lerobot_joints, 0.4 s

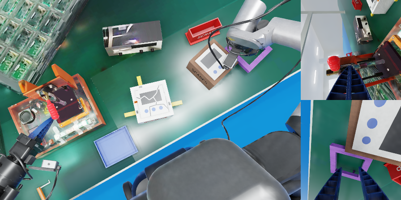R joints -57 -83 77 -91 104 -70 3, 310 -490 129, -12 -27 -96, 88 41 -23, 37. L joints 1 75 -14 -92 -18 -50 110, 392 258 278, 49 -83 -26, -13 22 -97, 0. Camera 179 2 1071, 14 -8 -99, -49 -87 0
{"right_j1.pos": -57.2, "right_j2.pos": -82.7, "right_j3.pos": 76.6, "right_j4.pos": -91.3, "right_j5.pos": 104.1, "right_j6.pos": -70.4, "right_j7.pos": 2.8, "right_grip.pos": 36, "left_j1.pos": 0.9, "left_j2.pos": 75.0, "left_j3.pos": -14.5, "left_j4.pos": -91.9, "left_j5.pos": -17.5, "left_j6.pos": -49.7, "left_j7.pos": 109.8, "left_grip.pos": 0}

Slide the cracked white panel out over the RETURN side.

{"right_j1.pos": -66.4, "right_j2.pos": -74.7, "right_j3.pos": 74.9, "right_j4.pos": -100.8, "right_j5.pos": 105.4, "right_j6.pos": -80.1, "right_j7.pos": 5.3, "right_grip.pos": 37, "left_j1.pos": 1.1, "left_j2.pos": 74.4, "left_j3.pos": -14.3, "left_j4.pos": -91.4, "left_j5.pos": -17.5, "left_j6.pos": -50.3, "left_j7.pos": 110.4, "left_grip.pos": 0}
